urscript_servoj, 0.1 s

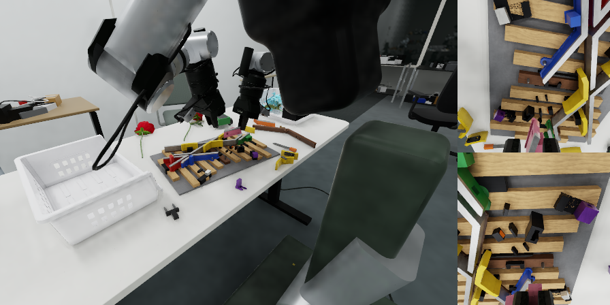R joints -35 -46 50 -118 -41 72 75, 234 -84 131, 5 28 -96, -99 16 0, 9. L joints -41 37 -43 -121 44 90 -68, 240 57 190, 0 -25 -97, 100 0 0, 19. Camera -295 509 447, 62 -62 -48, -70 -71 0
servoj([-0.6125, -0.7954, 0.8778, -2.0517, -0.7178, 1.2503, 1.3118]) # right
rq_move(230) # right
servoj([-0.7069, 0.6493, -0.7577, -2.1199, 0.7692, 1.5763, -1.1934]) # left
rq_move(203) # left

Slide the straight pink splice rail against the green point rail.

servoj([-0.5547, -0.8144, 0.8381, -2.0622, -0.7049, 1.2360, 1.3022]) # right
rq_move(255) # right
servoj([-0.7285, 0.6708, -0.7826, -2.1206, 0.7838, 1.5549, -1.2149]) # left
rq_move(200) # left
